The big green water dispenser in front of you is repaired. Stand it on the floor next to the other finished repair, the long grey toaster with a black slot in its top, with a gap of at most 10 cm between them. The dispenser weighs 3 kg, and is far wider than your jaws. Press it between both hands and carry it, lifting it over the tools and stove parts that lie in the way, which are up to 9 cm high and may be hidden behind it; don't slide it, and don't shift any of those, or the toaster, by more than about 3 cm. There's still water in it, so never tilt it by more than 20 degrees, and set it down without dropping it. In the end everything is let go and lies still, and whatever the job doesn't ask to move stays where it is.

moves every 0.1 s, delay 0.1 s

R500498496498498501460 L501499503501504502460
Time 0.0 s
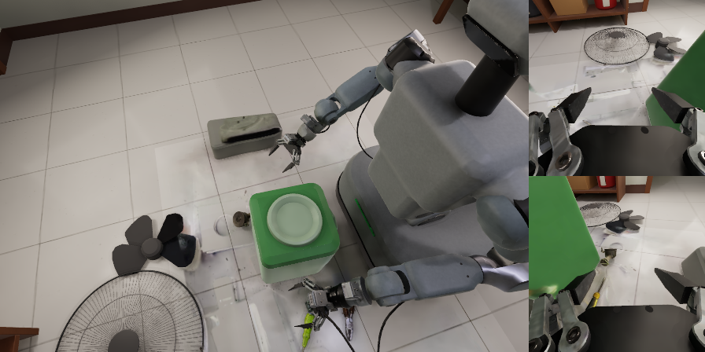C560 R508751406432559455445501584102e631659468 L516744268419557487486503599102e667693291

R500496492497495503460 L503498506502508504460
R500495487495492504460 L508499506502511505460
R501494483493490505460 L509499509503514506460e514482468
R501494483493490505460 L509500509503515507460e511482467
R501495484493490505460 L509501509503516507460
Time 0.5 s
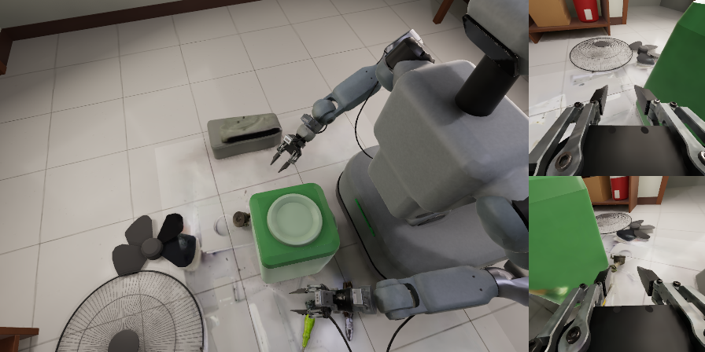C560 R508747400435550442435504576041e628660469 L518741274412548506505497600040e672688281

R500494483493490505467 L510501510503516507468
R500494484493490505481 L510500508503515507483
R500494483493489506500 L510501508503515507500
R500495484493490506500 L508501508503515507500
R500495484493490505500 L507500507503515507500
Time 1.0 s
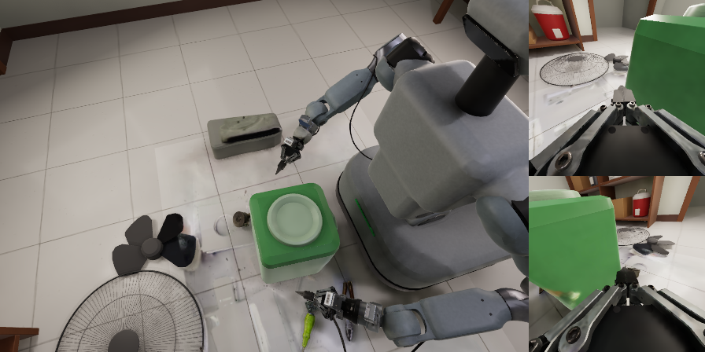C560 R509743390444534425421505561000e621665470 L522739281413533535535494593000e671683269

R500494483493490505500 L507499509503515507500
R499493484493490506500 L507500509503515507500
R500494483493489505500 L507499510503516507500
R500495484494490505500 L506500508503515507500
R499495487495492505500 L505500506503512506500
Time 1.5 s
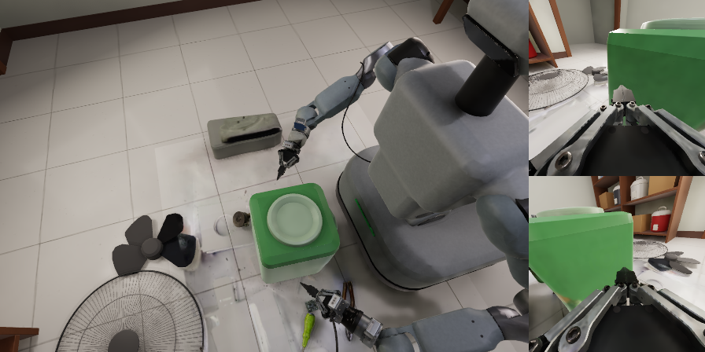C560 R510739381457519411410504544000e612672469 L526737288423518562562495578000e664685261

R499497490496494503500 L504502504502509504500
R499497491496495502500e495516489 L503501504501507503500
R500497492496496503500e498516487 L502499503501506503500
R498497494497497503500 L502499504502506503500
R498498496498497502500 L501500502501506503500
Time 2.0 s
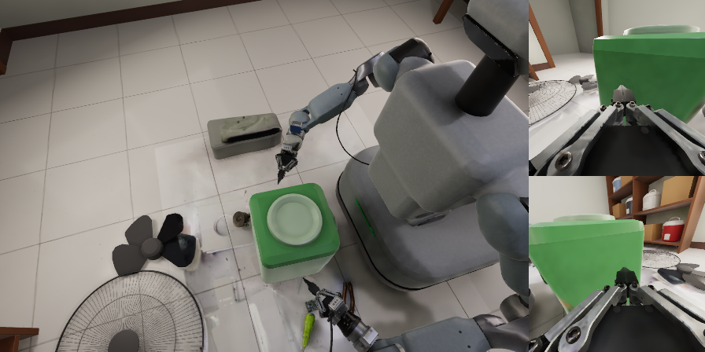C560 R510737376467510406406501534000e607679464 L528736291434509574575498567000e656688257

R499497494497496502500 L501500502501505503500
R500498493497496502500e498514487 L502499503501505503500
R499498494498498501500e502514486 L502500503501504502500
R497499498
R497499501
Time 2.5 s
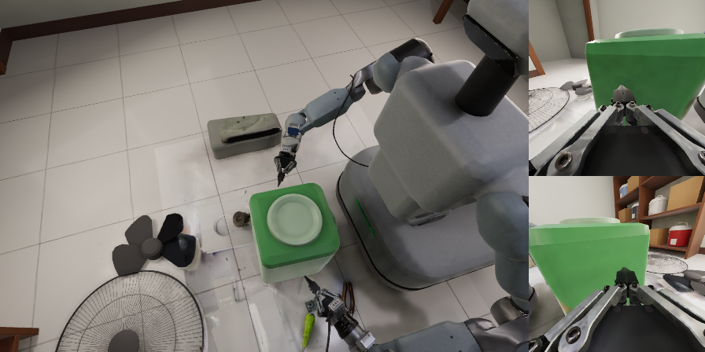C560 R510736373471505404404501529000e606683461 L529736292439506579579500561000e651689256

hold
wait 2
R504500489 L498501512500501500500
R509501478500500501500 L496502523501502500500
R510500476 L496499524
R508500480e511508487 L496498518
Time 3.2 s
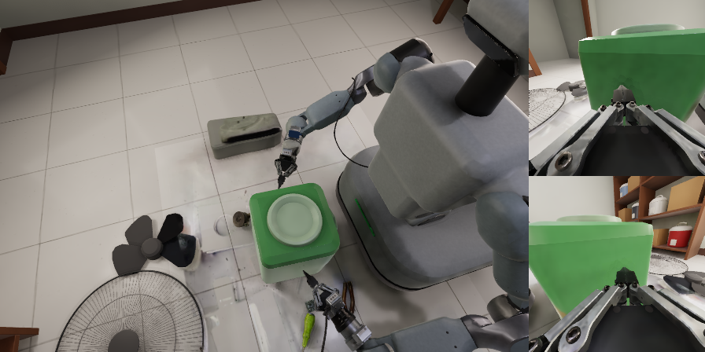C560 R511736368471505405404499529000e607685459 L528737298440505580580500560000e651691258

R509498484499499500500e510507488 L499497516500501500500
R510494486498498500500 L503497518501503500500
R513492485498496501500 L506494523502505501500
R518488479497494502500 L508490531502507502500
R519483476496493502500 L507485533503507503500
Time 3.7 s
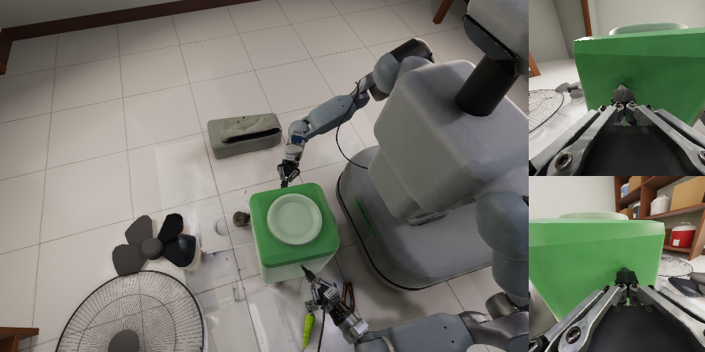C560 R513736364471505404404500529000e610687456 L527736301440505580580500560000e651691259

R520478474495493503500e506506490 L507480536504507504500
R520472474495493503500e508505490 L505474535504506504500
R517466473494494503500 L502469534503505504500e503498499
R515459473495494503500 L500460534503505505500e505495496
R517456475495494503500 L500454534503505506500
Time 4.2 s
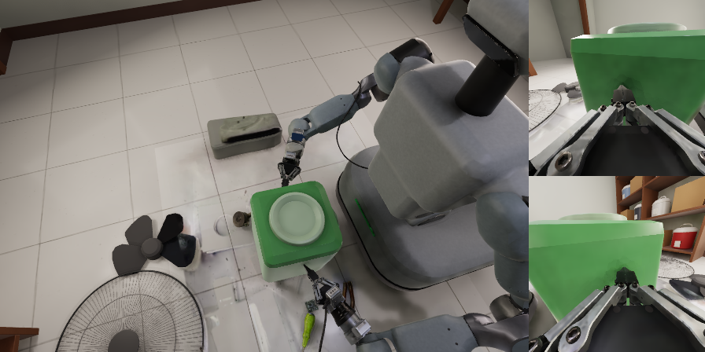C560 R514732364472504404404500528000e612686455 L529733301442505581581498559000e652689257

R518452476496494503500 L503451535503506505500
R518449475496494503500 L504447533503505505500
R518447475495494504500 L503444532503505506500
R518447476495494504500 L503443532503505506500
R518450478496494503500 L503447535503505505500
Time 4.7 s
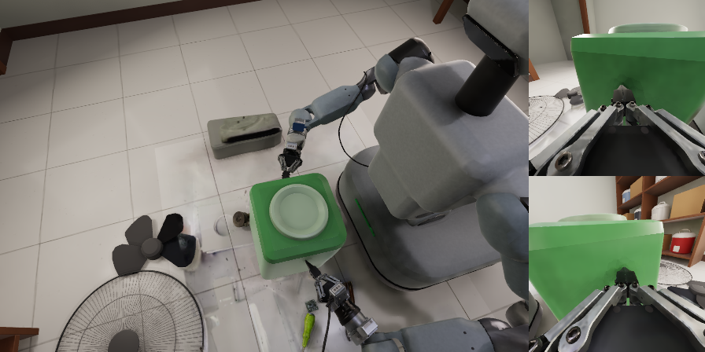C560 R514717364472504404404500528000e615681460 L529719301442505581581499559000e656684253

R517452481496495503500 L504449537503506505500
R515458487496495503500 L503454543503506505500
R514462493497495502500 L501458549503505505500
R511471500498495502500 L498465557503505505500
R509476504498495502500 L497469561503505505500
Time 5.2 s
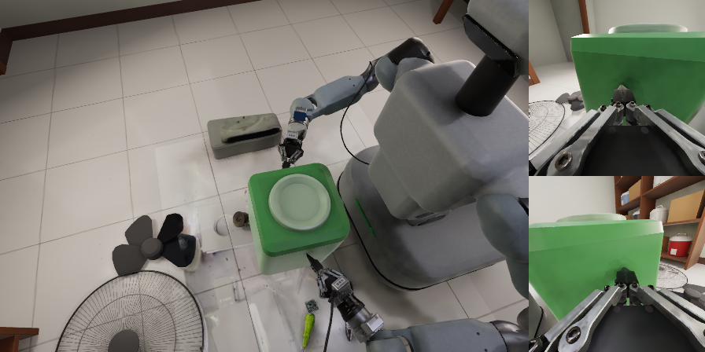C560 R513705367471505405404500529000e617675464 L527707305442505581581499558000e658681251

R507481508499496502500 L496472566504506505500
R505486511500497501500 L495472570504506505500
R505487513500496501500 L494472572504505506500
R505487513500496501500 L495470572505505506500
R504488513500496501500 L494470573505505506500
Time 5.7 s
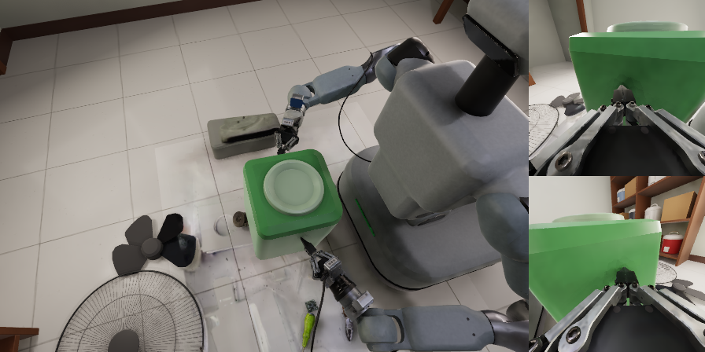C560 R508703379468510406405499532000e617671468 L524707317442505581581499558000e656685254

R504489513500496501500 L494469573504505506500
R504489512500496500500 L494468572504505506500
R503489512500496500500 L494467573505506506500
R504488512500496501500 L494468572505506506500
R503488512500496501500 L493468572505505505500
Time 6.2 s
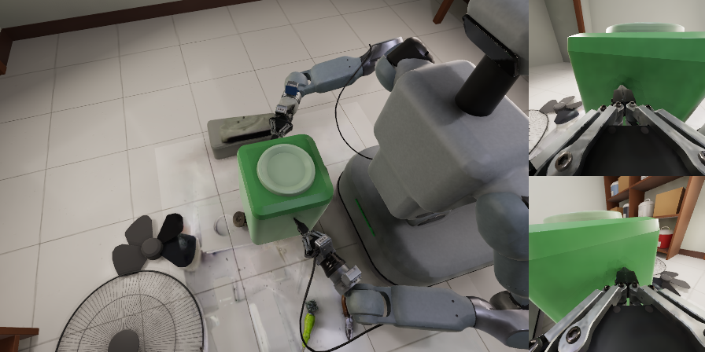C560 R503704394464515408407499536000e615667471 L520707332443505582582499557000e652691260

R503489512500496500500 L493467572505505505500
R502489511500496500500 L494466572505505506500
R502489511500496500500 L494466572505505506500
R502489511500496500500e490485512 L494467572505505506500
R502489511500495500500e489483513 L494467572505504506500
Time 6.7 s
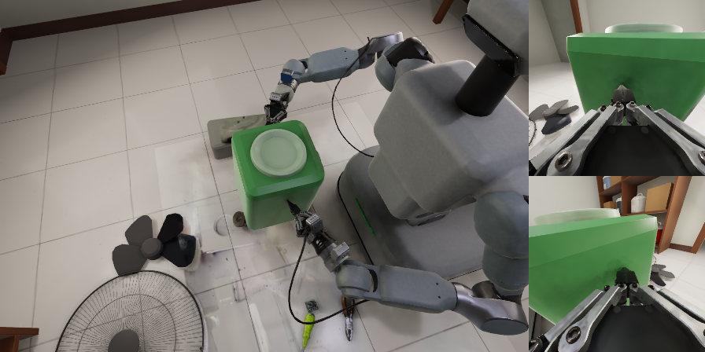C560 R497704410460521411409500541000e613664474 L515707348443505582582498557000e646698268

R502490511501495501500 L493467571505504505500
R502490511500496501500 L494468571505505505500
R501489510500496500500 L493468570505505505500
R500489510500495500500e486483511 L493470570505505505500
R499489510500495500500e485481512 L493471571505504505500
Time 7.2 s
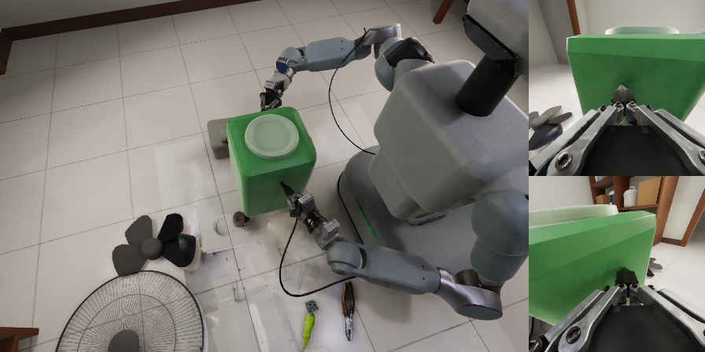C560 R491705425457526414411500545000e609658478 L511705364444504583583499556000e640703276

R500490510501495500500 L493471570504504504500e467512521
R501491510500495500500 L494471569504505504500e464510516
R500489508500495500500 L495471568504505505500
R497488508500495501500e484484509 L495472569505505504500
R497486506499495501500e483482509 L496471566505505504500e465508521
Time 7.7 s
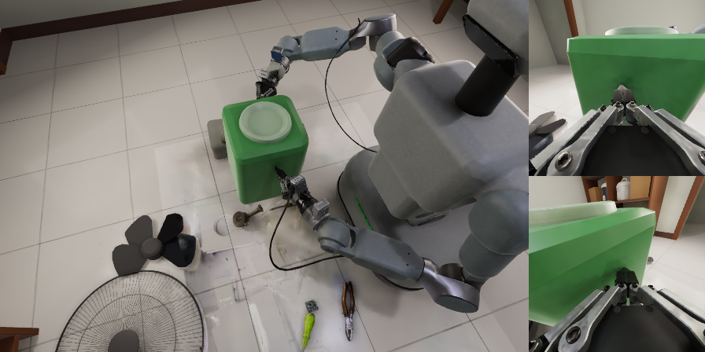C560 R486705441454532417413500549000e603652482 L506705379444504583583499556000e631706280

R500490504500495500500 L496470563505504504500e464506515
R505496498500494500500 L498472556505505505500
R505495494499493500500 L500474552505505505500
R505499488498493501500e486489505 L501478547505504505500
R506502484498493501500e486489504 L501480543505504505500e474502507
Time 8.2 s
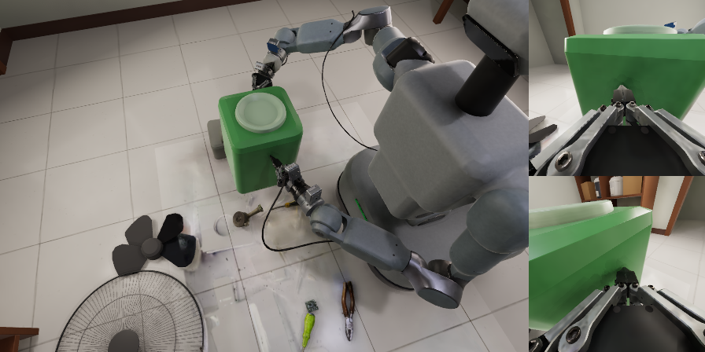C560 R482706452451535420415499552000e598648484 L503707390445504583583499556000e623707282

R509513481499493500500 L501487539505504504500e473501502
R511520479498492500500 L503493537504504505500
R509522477497492501500 L504499537505504505500
R508520477497493501500 L504501538505504504500e480502512
R508519477497493501500e486508498 L504501538505504504500e478502510
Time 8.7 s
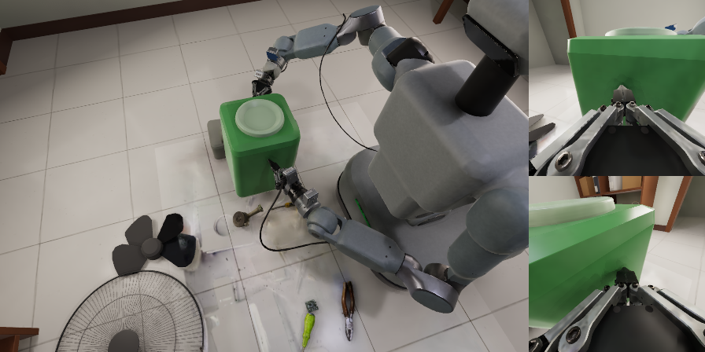C560 R482719454452536421415500552000e592648485 L501717392444503583583500556000e619707280

R508520477497493502500e486512496 L504498539504505505500
R508520477497493501500 L503495539505505504500
R509517478497493501500 L502491538505504504500
R509512478497493501500 L503483538506504506500e479502513
R510510477497493501500 L502478537506504506500e478501510
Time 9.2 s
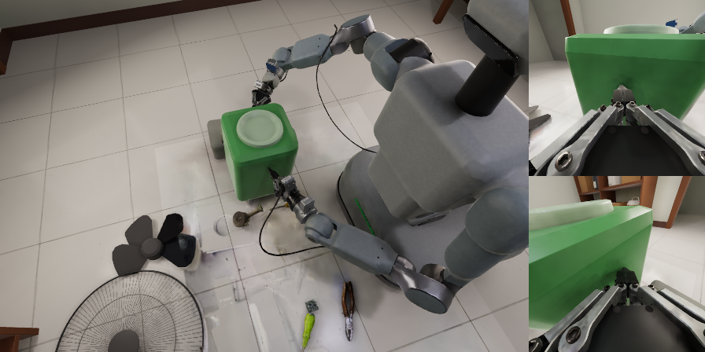C560 R481731454451536421415500553000e587655482 L501732392444505583583499556000e616707279

R512508477497493501500 L502479534505505505500
R513507477497493500500 L502481531505504504500
R511506483499495499500 L500486523503502502500
R512507487500496498500 L502496513501501500500
R506506498500498499500 L504500497500501500500e496497489
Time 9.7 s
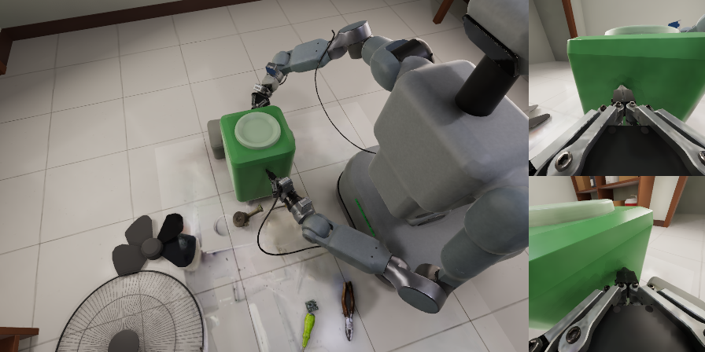C560 R480736455449537422416499554000e585659481 L499735393443504582582500557000e612706279

R500505510500500499500 L504505481499500499500e500494480
R501505509 L502505483
R499503505 L498503491
L499498500
L499498500
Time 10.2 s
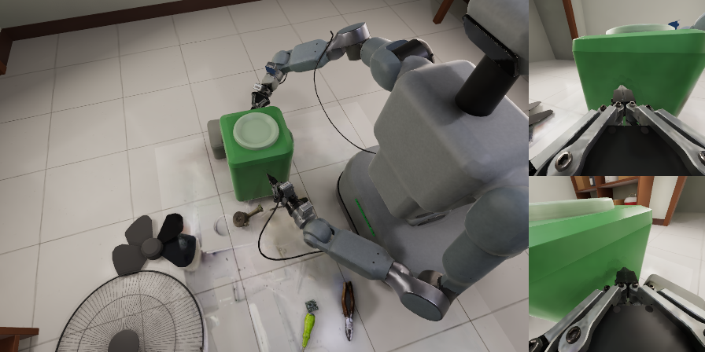C560 R480737458450537422416499554000e584660480 L500737389443506582582500557000e612705275

R502501499
R502501499
R498496512500503500540 L504494488500496500540
R494490525500507500540 L508489476500492500540
R492486537501510500540 L514487466500490500540
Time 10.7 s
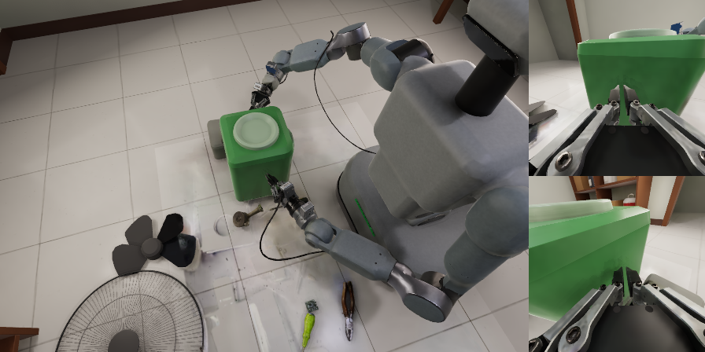C560 R479736460448537423417500556017e584659480 L500735386440505580580500560018e614705273

R491484541501511500540 L515484463501490500540
R493487534501509500540 L512485470501492500540
R495490527501507500540 L509488477500493500540
R498494514500504500534 L505493489500497500533
R499497506500502500521 L504499497500500500520
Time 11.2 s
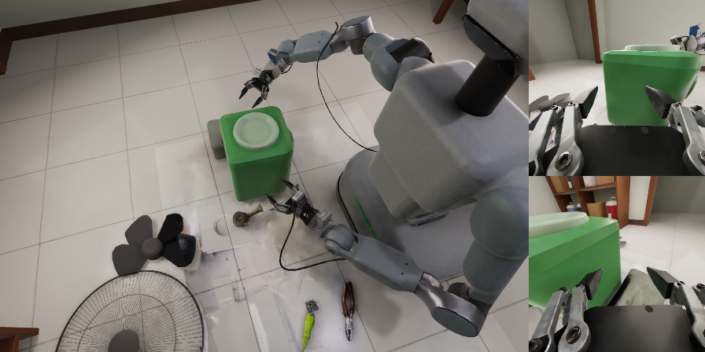C560 R476730476436537433427499568092e586655482 L505729371428505570570499572093e628701266

R499499501500500500510 L501501499500500500509
hold
L500501498
L500501498
hold
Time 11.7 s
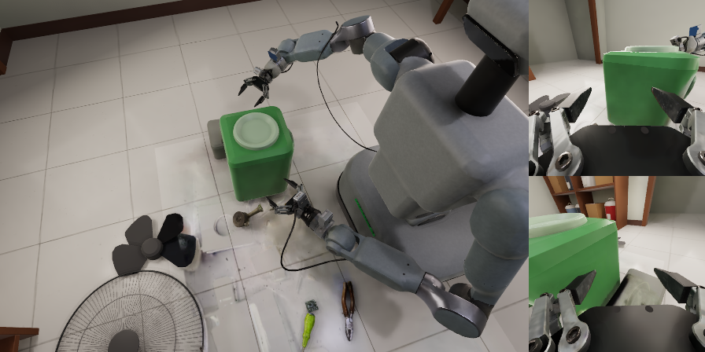C560 R476730476436537433427499569101e586655482 L505728371428505570570499572101e629701265

hold
hold
hold
hold
hold
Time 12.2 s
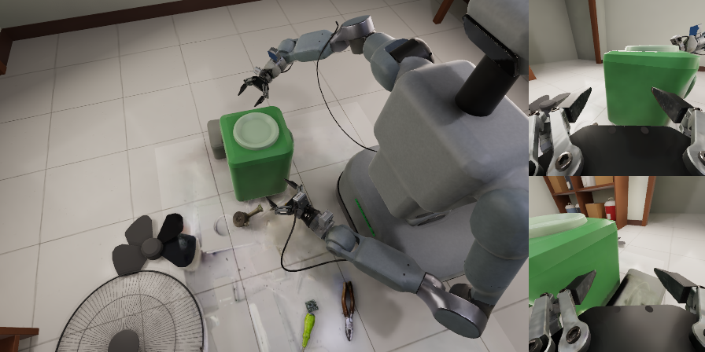C560 R476730476436537433427499569101e586655482 L505729371428505570570499572101e629701265

hold
hold
hold
hold
hold
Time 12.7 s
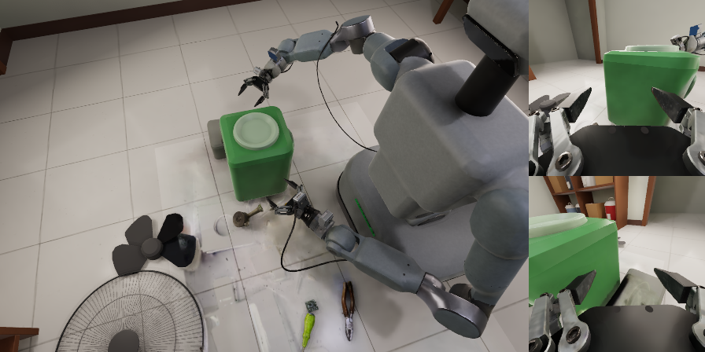C560 R476730476436537433427499569101e586655482 L505729371428505570570499572101e629701265

hold
hold
hold
hold
hold
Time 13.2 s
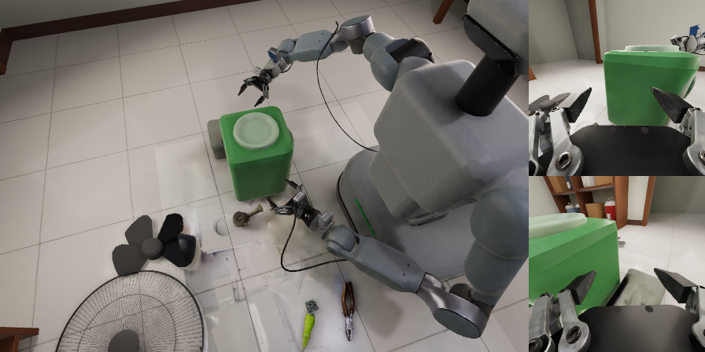C560 R476730476436537433427499569101e586655482 L505729371428505570570499572101e629701265

done
